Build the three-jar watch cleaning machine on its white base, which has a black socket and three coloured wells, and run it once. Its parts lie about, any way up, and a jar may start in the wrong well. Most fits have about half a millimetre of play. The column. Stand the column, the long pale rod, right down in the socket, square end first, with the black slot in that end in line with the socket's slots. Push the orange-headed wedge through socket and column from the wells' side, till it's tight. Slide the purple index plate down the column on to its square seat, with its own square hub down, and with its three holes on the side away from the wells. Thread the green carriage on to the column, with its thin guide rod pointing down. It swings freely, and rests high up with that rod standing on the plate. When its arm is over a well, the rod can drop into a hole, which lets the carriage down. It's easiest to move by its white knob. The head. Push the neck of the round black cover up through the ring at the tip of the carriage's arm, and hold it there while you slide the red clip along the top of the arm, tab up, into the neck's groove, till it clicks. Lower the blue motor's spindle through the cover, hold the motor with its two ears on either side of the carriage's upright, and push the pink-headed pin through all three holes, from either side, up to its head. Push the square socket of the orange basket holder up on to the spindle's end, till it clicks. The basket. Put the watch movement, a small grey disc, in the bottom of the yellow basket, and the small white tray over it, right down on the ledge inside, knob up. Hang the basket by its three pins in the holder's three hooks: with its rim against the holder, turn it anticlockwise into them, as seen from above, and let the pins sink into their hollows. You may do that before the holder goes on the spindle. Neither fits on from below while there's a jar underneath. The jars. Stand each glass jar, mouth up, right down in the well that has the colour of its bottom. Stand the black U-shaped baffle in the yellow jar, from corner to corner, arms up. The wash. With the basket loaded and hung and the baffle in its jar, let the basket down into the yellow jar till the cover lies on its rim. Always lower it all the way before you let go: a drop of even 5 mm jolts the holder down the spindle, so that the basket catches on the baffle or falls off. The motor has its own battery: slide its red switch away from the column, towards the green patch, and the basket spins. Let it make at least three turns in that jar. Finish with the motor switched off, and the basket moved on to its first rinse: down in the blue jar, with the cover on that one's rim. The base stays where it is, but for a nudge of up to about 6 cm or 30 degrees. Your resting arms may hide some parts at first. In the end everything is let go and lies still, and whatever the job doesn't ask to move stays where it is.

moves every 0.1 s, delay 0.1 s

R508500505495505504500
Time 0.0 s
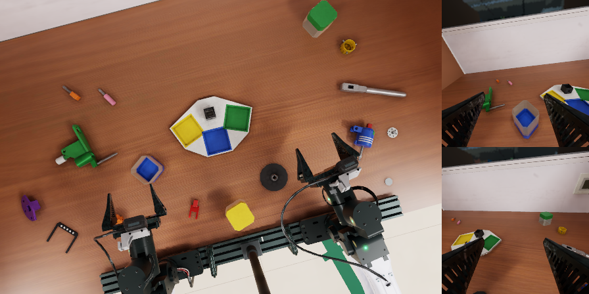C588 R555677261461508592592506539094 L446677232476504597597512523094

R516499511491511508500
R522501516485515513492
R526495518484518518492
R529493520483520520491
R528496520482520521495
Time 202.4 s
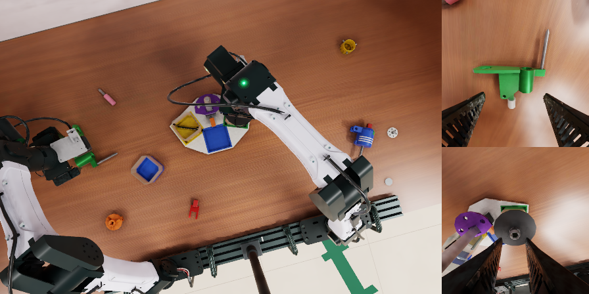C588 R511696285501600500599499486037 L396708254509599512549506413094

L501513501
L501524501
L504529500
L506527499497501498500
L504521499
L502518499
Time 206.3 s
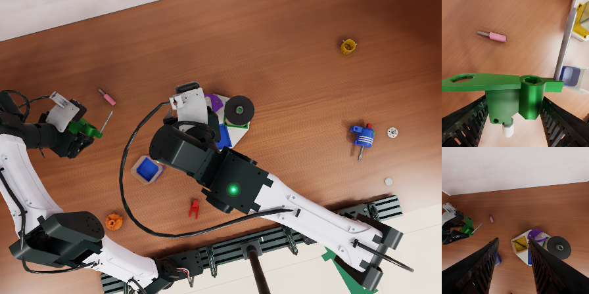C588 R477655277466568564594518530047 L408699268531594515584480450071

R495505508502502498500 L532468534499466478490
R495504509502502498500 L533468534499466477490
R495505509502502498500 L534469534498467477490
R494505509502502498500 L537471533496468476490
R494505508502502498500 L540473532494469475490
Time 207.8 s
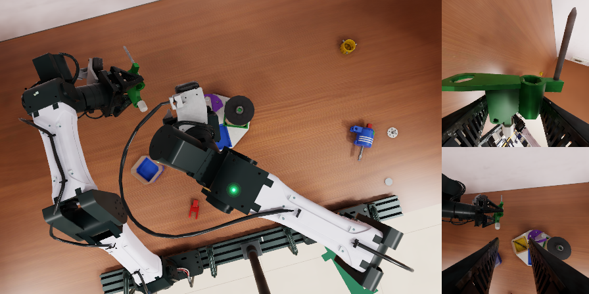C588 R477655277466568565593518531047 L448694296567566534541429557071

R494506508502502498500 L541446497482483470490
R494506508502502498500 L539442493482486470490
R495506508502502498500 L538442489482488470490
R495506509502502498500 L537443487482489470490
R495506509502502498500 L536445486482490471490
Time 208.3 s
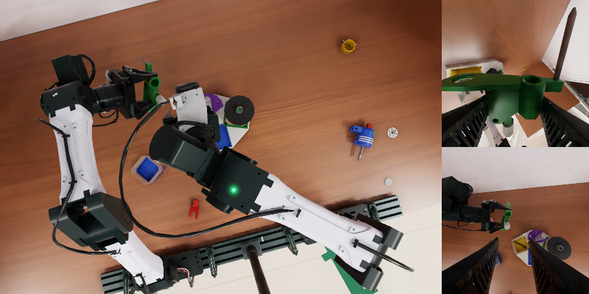C588 R477655277466568565593518531047 L461688294579552532505443582071

R495506508502502498500 L535446486482491471490
R495506508502502498500 L531450487485493474490
R495506508502502498500 L526453487487495477490
R495506508502502498500 L521457489490496482490
R495506509502502498500 L517460491493498485490
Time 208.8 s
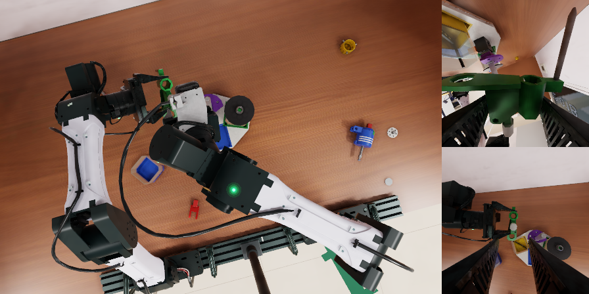C588 R477655277466568565594518530047 L471682290587538531482466592071

R495505508 L513462493497499489490
R497502505 L511464494501500492490
R497499504 L508471496502501494490
R497498504 L506477497502501496490
R497498504 L505477498503501496490
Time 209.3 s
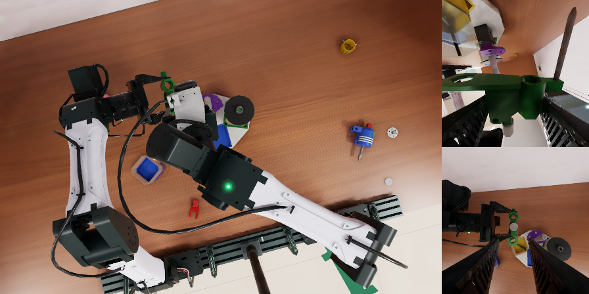C588 R477657278468569565594516530047 L472681289589534531476476594071

R497498503 L505476498504501496490
R497499503 L505476498504501496490
R497499503 L506476498504501496490
R497499504 L506476498504501496490
R497499504 L506476497503501496490
R497499503 L506476497504501496490
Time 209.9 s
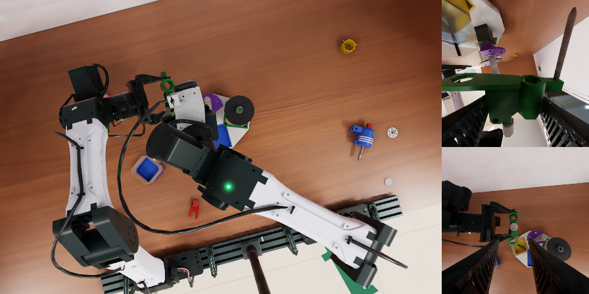C588 R477657279468568565594516530047 L472681290588534531476476594071

R497499503 L506476497504502496490
R497499504 L506475497504502496490
R497499504 L506474498504502496490
R497499504 L505474499505502497490
R497500503 L505474499506502497490
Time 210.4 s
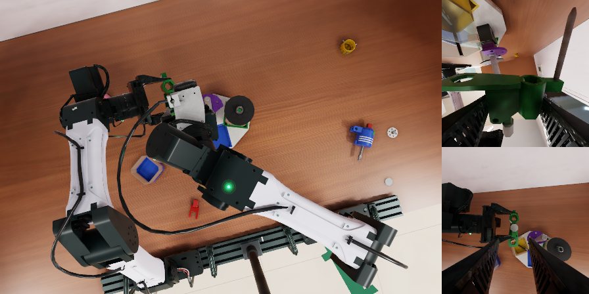C588 R477656279467568565594516530048 L472682289589534531475478595071

R497500503 L505473500507502497490
R498501503 L505473501507501497490
R498501503 L505473501506501497490
R498501502 L505474500506501497490
R498501502 L505474498505502496490
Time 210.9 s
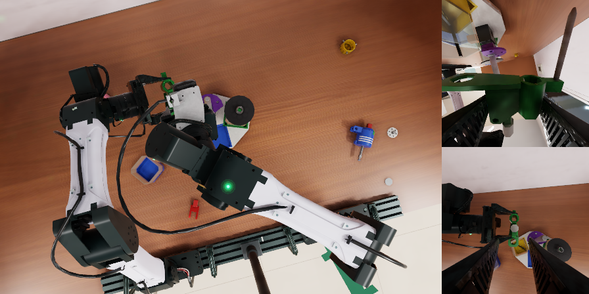C588 R476656279467568566594516530048 L472682289589534531476477594071

R498501502 L505474498505502497490
R498501502 L505474498505502497490
R498501502 L505474500506501497490
R498501502 L505474500506501497490
R499500502 L505474500506501497490
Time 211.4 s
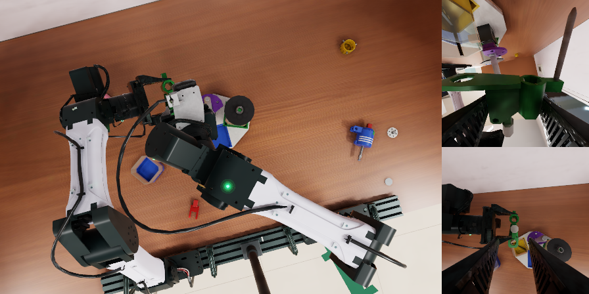C588 R476656279468568566594516529048 L472682289589534531476477594071

L505474498504502496490
L505474498504502496490
L505474499505502497490
L505473501507501497490
R500500500 L500500500500500500490
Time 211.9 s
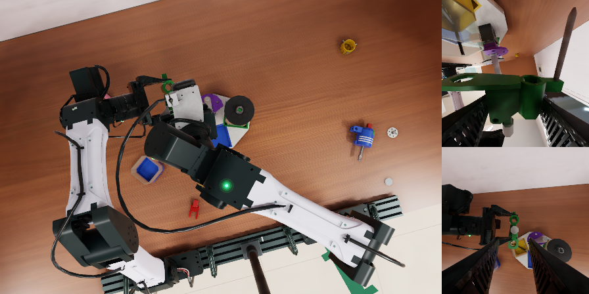C588 R476656279468568566594516529048 L473682289589535531476479595071

L500500500
L501499499
L502496499
L502493499
L502492499501501497490
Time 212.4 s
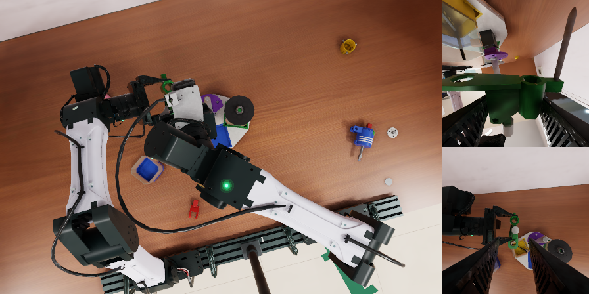C588 R476656279468567566594516529048 L472684289588537531476479595071

L502492499501501497490
L504485499503501496490
L506472500506502495490
L507465499507502494490
L507465499507502494490
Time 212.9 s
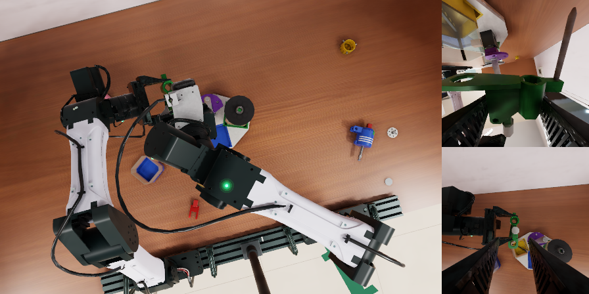C588 R476656279468567566594516529048 L472684289588537531476479595071

L506466500507502495490
L506467500507502495490
L506468500507501496490
L506468500507501496490
L506469499506501496490
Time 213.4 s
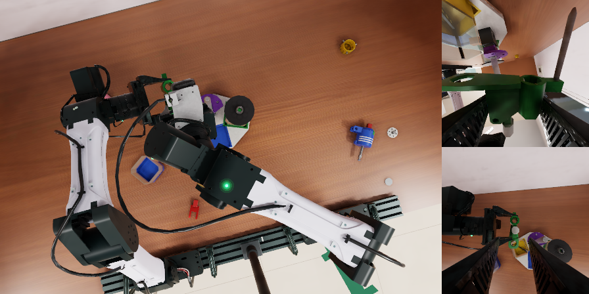C588 R476656279468567566594516529048 L472683289588535531476478594071

L506469497505502496490
L507469497506502496490
L506469498506502496490
L506469498507502496490
L506469499507502496490
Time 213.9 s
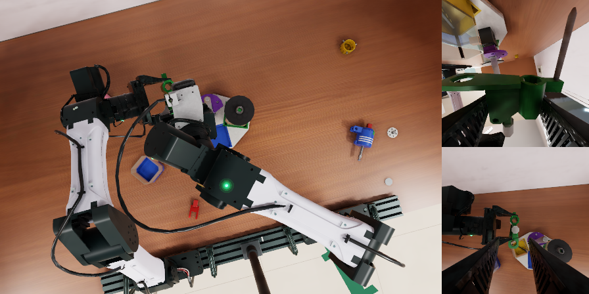C588 R476656279468568566594516529048 L472683289588535531475479595071

L506469499507502496490
L506469499507502496490
L506469499507502496490
L500500500500500500490
L500500500
hold
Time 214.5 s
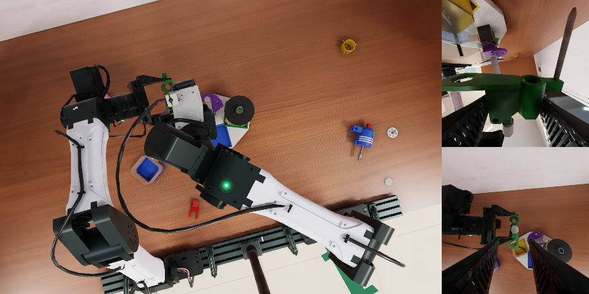C588 R476657279468568566594516529048 L472682289589534531475479595071

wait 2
L503485500504501499490
L505471500507502497490
L506467500508502497490
L506463500509502497490
L506464500509502497490
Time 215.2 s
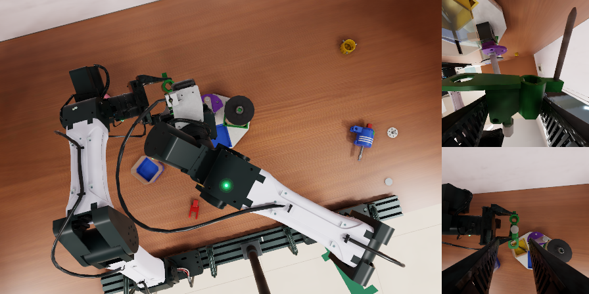C588 R476657279468568566594516529048 L473680289589533531476478594071

L506467499508502497490
L503482500504501498490
L501495500501500500490
L500496500
L500496500
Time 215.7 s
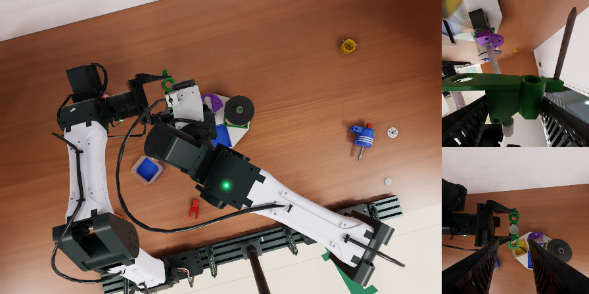C588 R476657279468568566594516529048 L474676289590531531476474594071

L500496500
L500496501
L500496500
L500496501
L500496501
L500496501
L500496500
L500496500
L500496501
L500496500
L500496500
R498511504499500499486 L500496501
R497524508497500498486 L500496501
R495527510497499498493 L500496501
R495528512497499498500 L500496500
R492521514497499499500 L500496500
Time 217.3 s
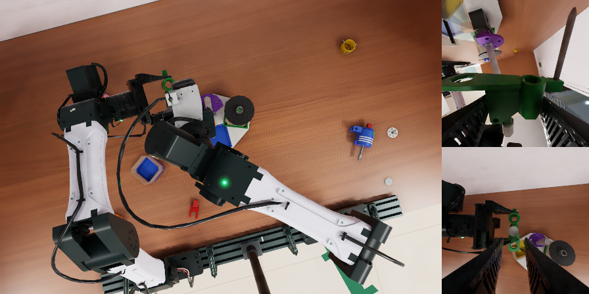C588 R475659281467567567594517529034 L474676289590531531476474594071

R489515514498499500500 L500496500
R488512513 L500496500
R487508512 L500496501
R490503509 L500496501
R492502506 L500496500
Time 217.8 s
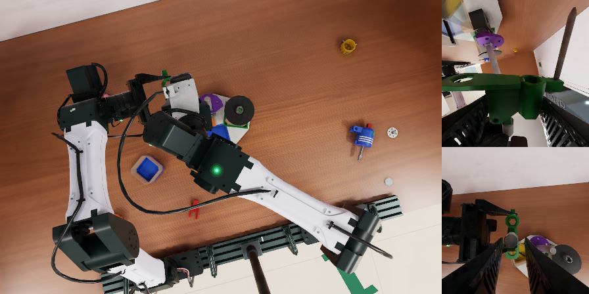C588 R474664285469568567595515529034 L474676289590531531476474594071

R493501505 L500496500
R494502504 L500496501
R495502504 L500496501
R495502504 L500496501
R495502504 L500496501
R495502504 L500496501
R495502504 L500496500
R495502504 L500497500
R495502504 L500497500
R495502504 L500497500
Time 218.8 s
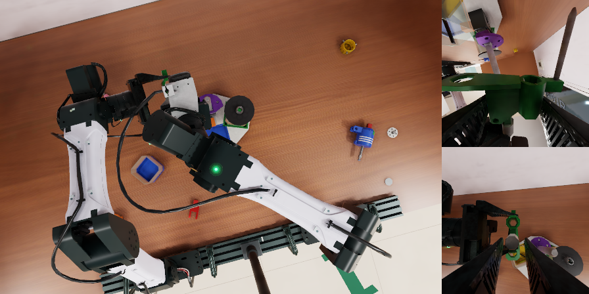C588 R473664285468567567594516529034 L474676289590531531476474594071

R495502504 L500497500
R495501502 L501497500
R497500501 L500497500
R497498501 L500497500
R498498501 L500497500
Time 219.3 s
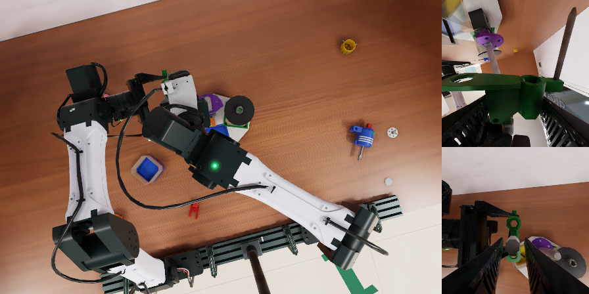C588 R472665286467568566594517529034 L474676289590531531476475594071

R498499501 L500497500
L500497500
L500498500
hold
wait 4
R500499500500500500475
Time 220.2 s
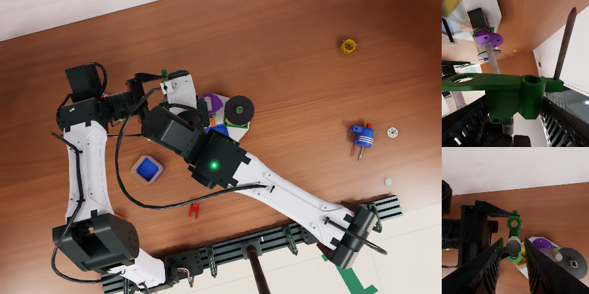C588 R472665286467568565594517530034 L474676289590531532476474594071

R500499500500500500475
R500500500500500500489
R500500500500500500492
R500500500500500500492
R500500500500500500492
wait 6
R499498500 L501500500500500499514
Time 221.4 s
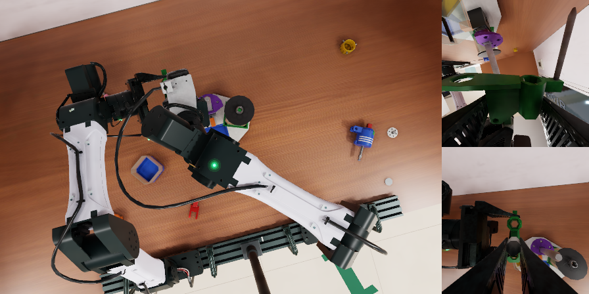C588 R472665286467568566594517530018 L474675289590531532476474594071

R499495501501501502490 L501499500500500499514
R499495501 L500500500500500500510
R501493500 L500504500
R501493500 L489502499499500500500
R501493500 L478499496500500501500
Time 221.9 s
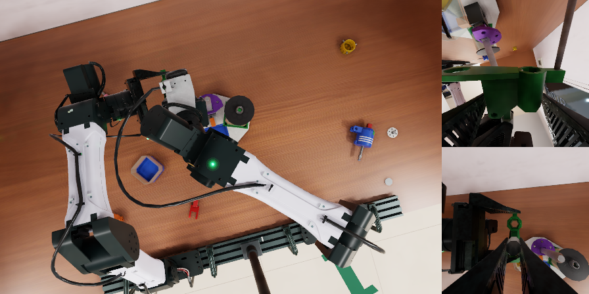C588 R471665286467568565594517530018 L474673288590530532476473593084

R501493500 L472500497
R501493500 L467510499503499502500
R501493500 L471522499
R501493500 L478528500497500500500
R511471494501495500490 L485528502497500499500
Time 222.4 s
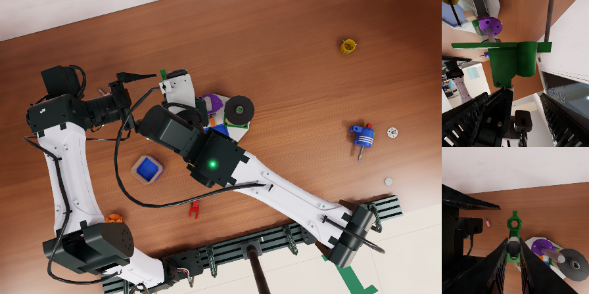C588 R471665286467568565594517530018 L467665284590530532477471593084

R520449488501488498490 L488527505
R529431483501480495490 L490526505496499499500
R532412480502475496490 L490526504495499499500
R530424483501471495490 L490526504494498498500
R526448488499468492490 L490527505493498498500
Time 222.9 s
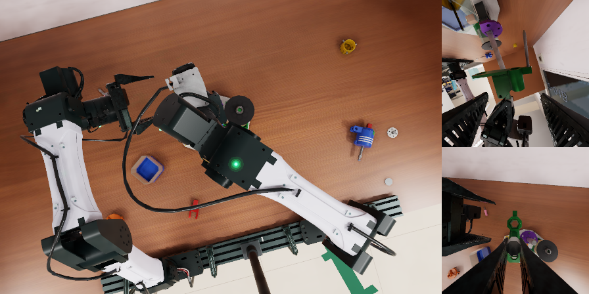C588 R481653282466576555589508544018 L466665284590530531479468592084

R526474493497467489490 L490527504493498498500
R524490497496466488490 L491527504493498498500
R518507497496470489490 L491527504493498498500
R515516495496474491490 L491527504493498498500
R506520493496481494490 L491527504493498498500
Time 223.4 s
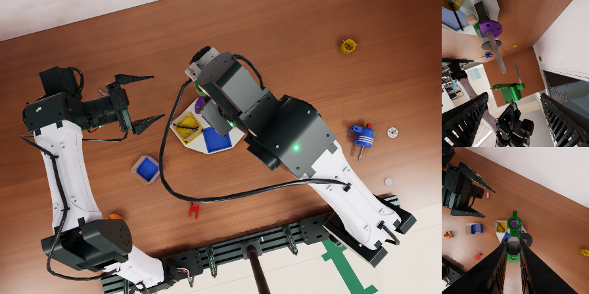C588 R494643283462584539571499570018 L466665284590530531479467592084

R501525492495487495490 L491527504493498498500
R499515492497492498490 L492525502493499498500
R500505492498495500490 L494522502493499498500
R501500491499496501490 L494521502494499498500
R502498492499497501490 L494519502495499499500
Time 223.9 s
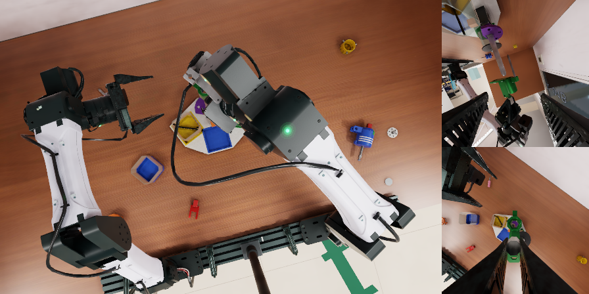C588 R494651283463587532562498578018 L465667285590530531478469592084

R503497491 L494518502495499499500
R503495491 L494518502495499499500
R503495491 L494518502495499499500
R503495491 L494518502495499499500
R503495491 L494518502495499499500
R503495491 L495515501495499499500
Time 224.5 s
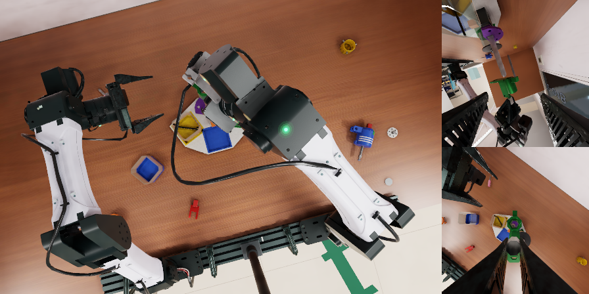C588 R494651283463587532561497579018 L465669285590530531478470593084

R503495491 L497509500497499500500
R503495491 L499504500
R503495491 L500503499
R503495491 L500503499
R503495491 L500503499
R503495492 L500503499
R503495492 L500503499
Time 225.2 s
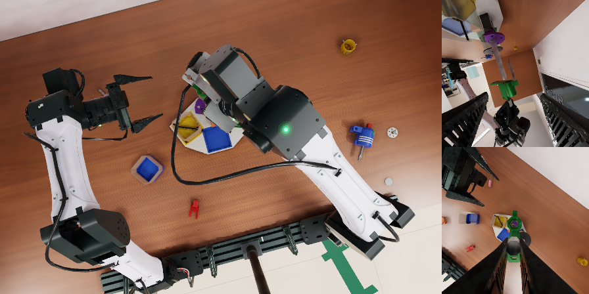C588 R494651283462587532561498579018 L464671285590530531477472593084

R504495492 L500503499
R504495492 L500503498
R504495492 L500502498
R504495492 L500502498
R504495492
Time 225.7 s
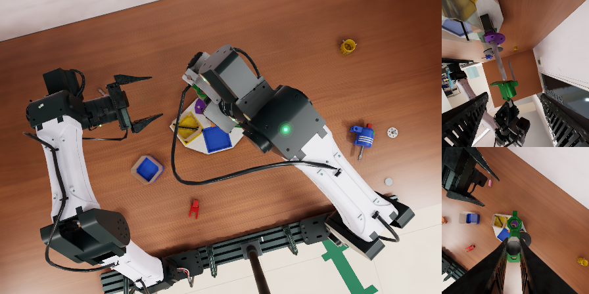C588 R494651282463587531561498579018 L464671285590530531477473593084

R503494492
R503493493
R504491490
R505489488499498503490
R505489488499498503490
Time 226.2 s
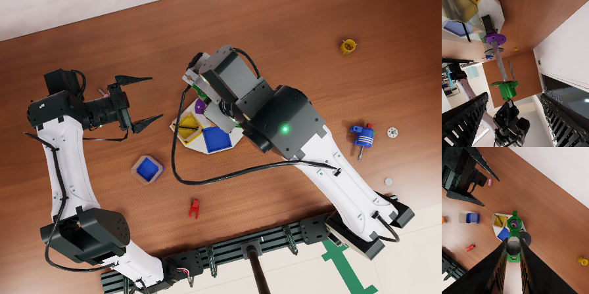C588 R494652282463588531561498579018 L464672285590530531477474594084

R505490489499498503490 L500498500
R503494493500499501490 L500497500
R502499497 L500497500
R502499498 L500497500
R502499497 L500497500
R502499497 L500497500
R502499497 L500497500
R502499497 L500497500
R502499497 L500497500
R502499497 L500497500
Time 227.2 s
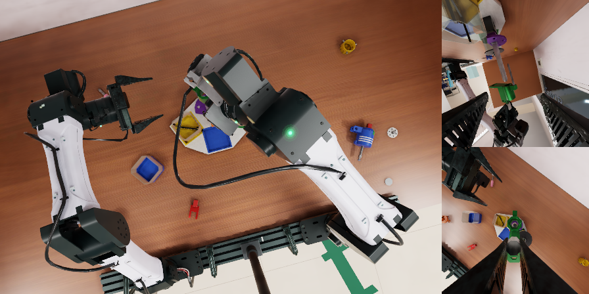C588 R494650281461587530560499580018 L464672285590531531477474594084

R502498498 L500497500
R501496498 L500497500
R501496498 L500497500
R501496499 L500497500
R501496499 L500497500
R501496499 L500497500
R501501499 L500497500
R501507500 L500498500
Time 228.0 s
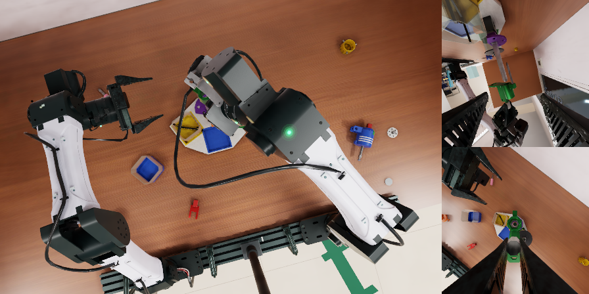C588 R495651281462587530560499580018 L464672285590531531477474594084

R502508499 L500497500
R502506499 L500497500
R502503498 L500498500
R501501499 L500498500
R501504498 L500498500
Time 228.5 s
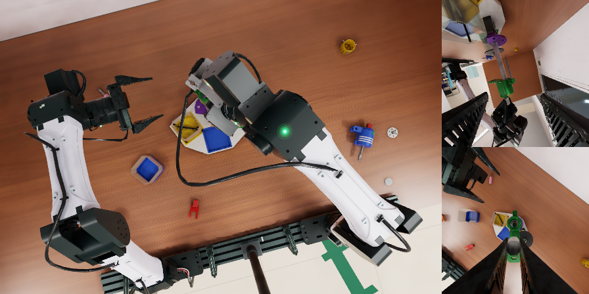C588 R495655281462587530560499580018 L464672285590531531477474594084

R501509499 L500498500
R502512499 L500498500
R501513499 L500498500
R501507499 L500498500
R501501498 L500498500
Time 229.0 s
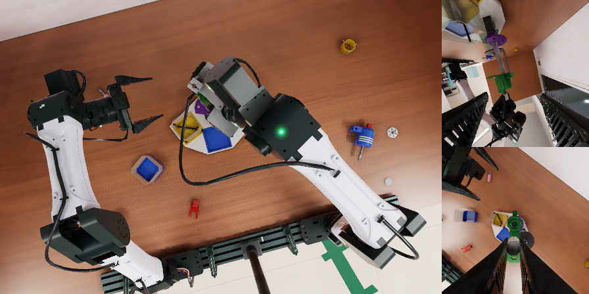C588 R495660281462587530560499580018 L464672285590531531477474594084

R501496498 L500498500
R501495499 L500498500
R501495499
R500496499
R500496499
R500496499
R500496499
R500496499
R500496499
R500497500
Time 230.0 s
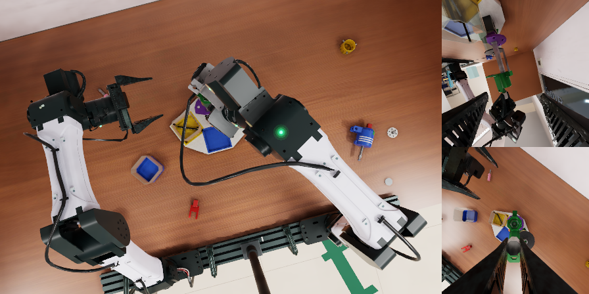C588 R495660281462587530560499580018 L464672285590531531477474594084

hold
hold
R500500500500501501508
hold
hold
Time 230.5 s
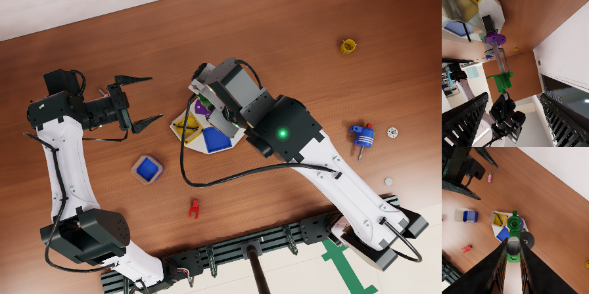C588 R495660281461587531560499580018 L464672285590531531477474594084

hold
hold
R499507500
R498511500500499501500
R501514501499498500500
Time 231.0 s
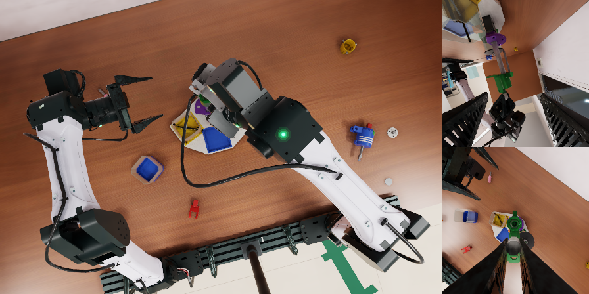C588 R495661281460586531560499580018 L464672285590531531477474594084

R503513503499496500500
R502510507500490500500
R499507509500483499500
R499505510501477499500
R498505511502473498500
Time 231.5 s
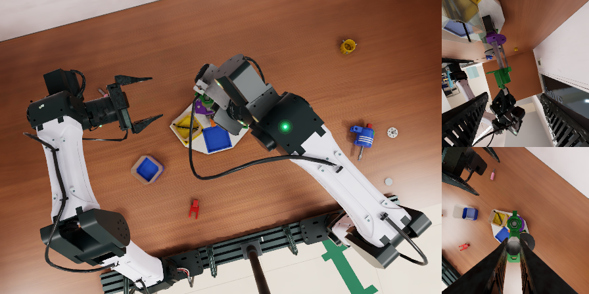C588 R496664281456586526552501585018 L464672285590531531477474594084

R497507511502471499500
R497508511502471499500
R496508510502474499500
R496508510502478499500
R496508509502483499500
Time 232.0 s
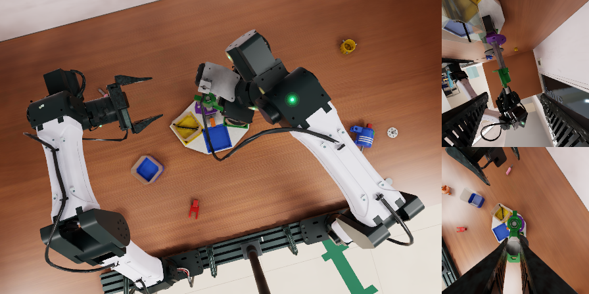C588 R497664283451586511524501597018 L464672285590531531477474594084

R496508508501486500500
R497509504501491500500
R499510501501494500500
R499514501500497499500
R500516501
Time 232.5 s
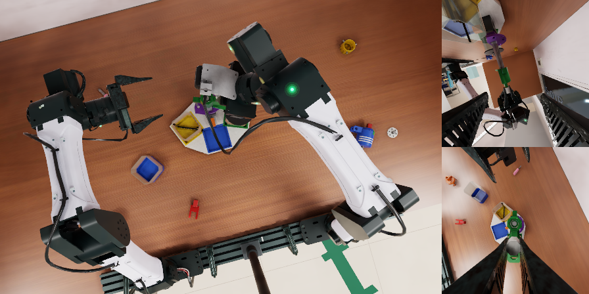C588 R497664283449586506512500599018 L464672285590531531477474594084

R500520501
R500523501499498497500
R500530502498499497500
R500537502497499496500
R500542502496499494500
